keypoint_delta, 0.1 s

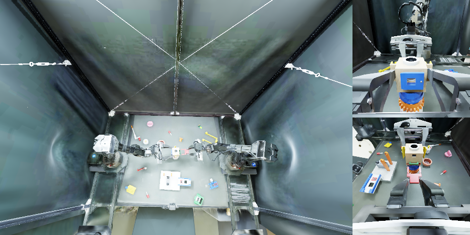R 126 1101 245, -88 47 -5, -6 -1 100, 25. L 4 1073 236, 100 0 7, 7 1 -100, 52. Camera 1252, 3 90 43, 100 -3 0

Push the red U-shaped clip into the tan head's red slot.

R496498500501504512503505490 L498505500499505513501505490
